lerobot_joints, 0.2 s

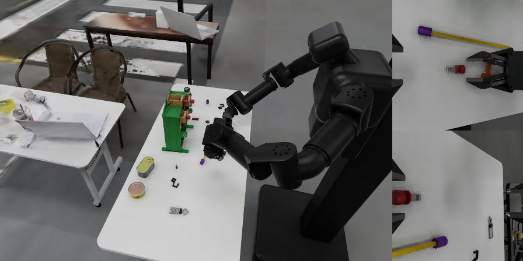R joints -36 -27 69 -62 -27 -10 44, 417 12 26, 2 88 -47, 100 -2 0, 39. L joints -76 56 -98 -104 33 32 -46, 430 170 132, -1 -42 -91, -100 2 0, 33. Camera 330 950 1042, 17 -70 -69, -97 -24 0
{"right_j1.pos": -35.6, "right_j2.pos": -26.7, "right_j3.pos": 69.3, "right_j4.pos": -62.2, "right_j5.pos": -26.5, "right_j6.pos": -10.3, "right_j7.pos": 44.3, "right_grip.pos": 37, "left_j1.pos": -75.8, "left_j2.pos": 56.4, "left_j3.pos": -98.3, "left_j4.pos": -104.4, "left_j5.pos": 32.6, "left_j6.pos": 32.1, "left_j7.pos": -46.2, "left_grip.pos": 31}

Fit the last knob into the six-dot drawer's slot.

{"right_j1.pos": -35.7, "right_j2.pos": -25.1, "right_j3.pos": 69.4, "right_j4.pos": -60.3, "right_j5.pos": -26.1, "right_j6.pos": -10.7, "right_j7.pos": 44.1, "right_grip.pos": 37, "left_j1.pos": -75.8, "left_j2.pos": 56.4, "left_j3.pos": -98.3, "left_j4.pos": -104.4, "left_j5.pos": 32.6, "left_j6.pos": 32.1, "left_j7.pos": -46.2, "left_grip.pos": 32}
